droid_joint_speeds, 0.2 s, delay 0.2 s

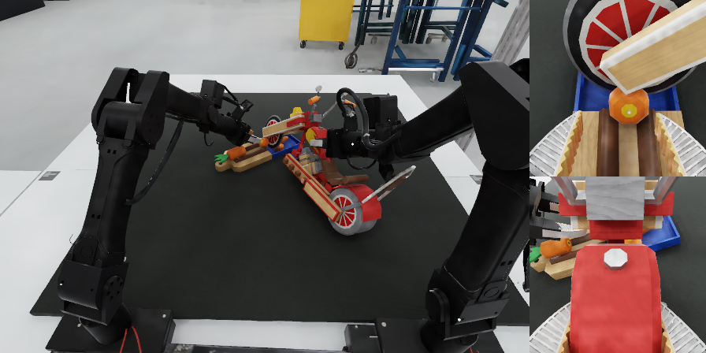R joints 14 99 48 23 -25 8, 431 -120 143, 69 58 -44, 48 -82 -32, 42. L joints -12 137 101 -8 33 28, 568 76 72, 47 -65 -60, -81 -58 0, 47. Camera -195 -3 566, 75 4 -66, 4 -100 -1

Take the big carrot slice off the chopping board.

[0.00, 0.00, 0.00, 0.00, 0.00, 0.00, 1.00, -0.03, 0.06, 0.17, -0.14, -0.06, -0.01, 0.48]
